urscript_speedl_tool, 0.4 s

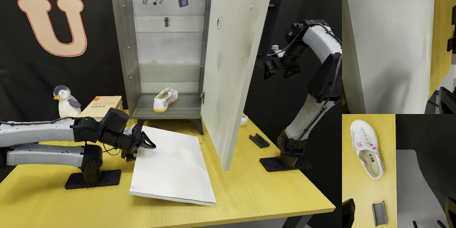R 511 244 803, -3 88 48, 100 -2 10, 98. L -98 462 514, 75 62 22, 64 -77 -1, 70. Camera 550, 0 49 87, 100 1 0

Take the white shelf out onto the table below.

speedl(in_tool([0.000, 0.000, 0.000, 0.00, 0.00, 0.00]), a=5) # right
rq_move(0) # right
speedl(in_tool([0.007, -0.033, -0.040, 0.14, 0.00, 0.02]), a=5) # left
rq_move(53) # left
